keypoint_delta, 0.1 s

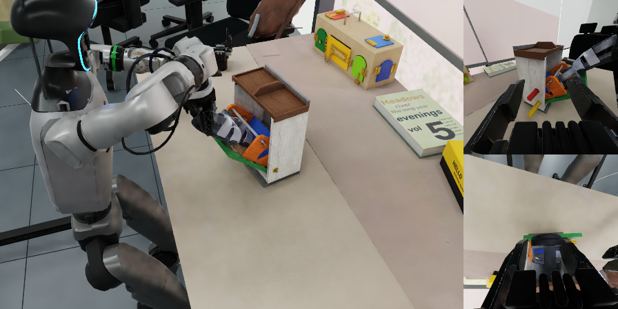R -58 563 722, 8 100 4, -45 0 90, 47. L -51 585 933, 85 -1 -53, -53 0 -85, 65. Camera 767, 0 67 75, 100 0 0

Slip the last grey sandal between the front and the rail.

R520519510479500537518501457 L500500500523500536478500464
